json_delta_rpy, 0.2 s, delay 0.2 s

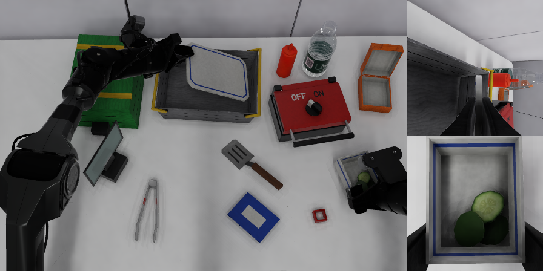R 305 -317 48, 44 14 -89, 28 -96 -2, 68. L 587 60 136, 48 -75 -45, 2 -51 86, 5. Camera 17 24 924, 43 0 -90, 0 -100 0

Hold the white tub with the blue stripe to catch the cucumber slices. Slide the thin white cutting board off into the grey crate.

{"right": {"position": {"x": -0.1, "y": 0.3, "z": -3.6}, "grip": 0.27}, "left": {"grip": 0.00}}
